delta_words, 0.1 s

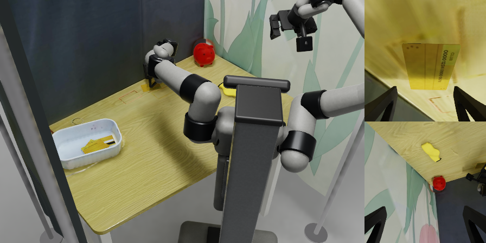R 332 591 1069, -11 87 49, -98 -1 -20, 89. L -150 1000 1380, -32 94 -9, 33 2 -94, 65. Base. Camera 1031, 0 67 74, 100 0 0

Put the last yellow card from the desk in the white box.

R tipaway 0 L right 5 down 14 near 3 tipnear 1 cw 1 open 1 B500500500
